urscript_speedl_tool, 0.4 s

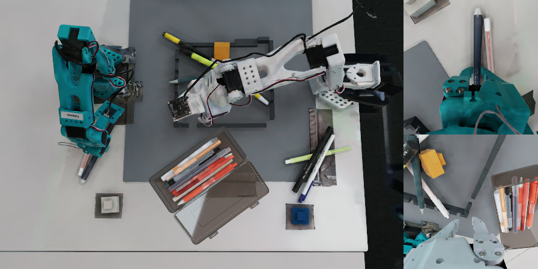R -36 781 161, -37 92 -10, 33 3 -94, 16. L -239 851 109, -3 100 -4, -90 -1 44, 11. Camera 863, -4 99 16, 100 4 0

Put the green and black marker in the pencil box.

speedl(in_tool([0.045, -0.096, -0.016, 0.12, 0.23, 0.42]), a=5) # right
rq_move(220) # right
speedl(in_tool([0.006, -0.002, -0.018, -0.01, -0.03, 0.00]), a=5) # left
rq_move(255) # left
